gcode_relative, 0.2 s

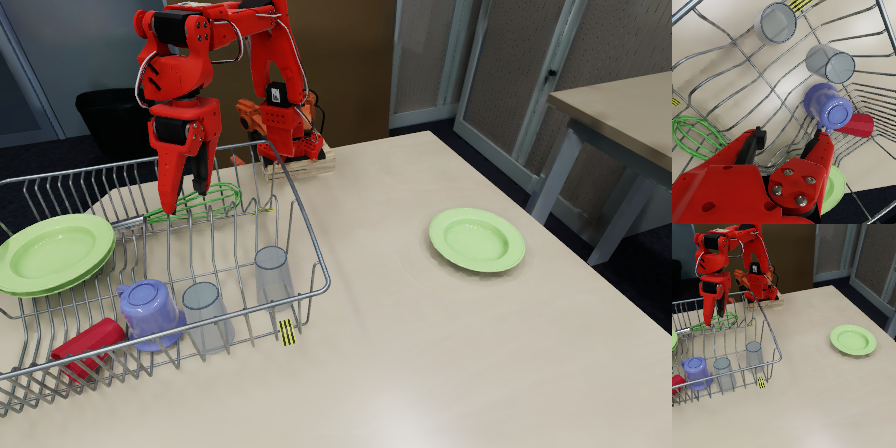R 202 -149 133, 15 -9 -98, 82 -54 18, 38. Camera 562 -98 382, -72 22 -66, 28 96 1

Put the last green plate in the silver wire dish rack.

G91 G1 X8.5 Y25.8 Z6.7 A0.5 B0.8 C6.2 S38.8
